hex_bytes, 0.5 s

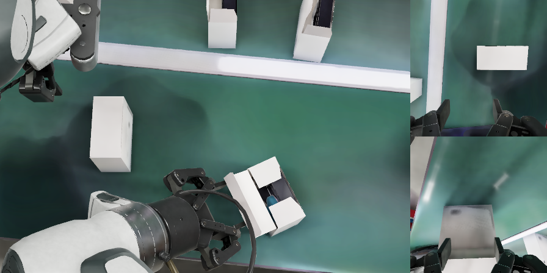R 40 753 117, 64 69 33, -43 -4 90, 62. L -215 674 297, 0 100 0, 1 0 -100, 62. Camera 852, 0 96 28, 100 0 0

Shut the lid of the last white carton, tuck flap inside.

7918037F48008067FD4D28058018008008008004E6
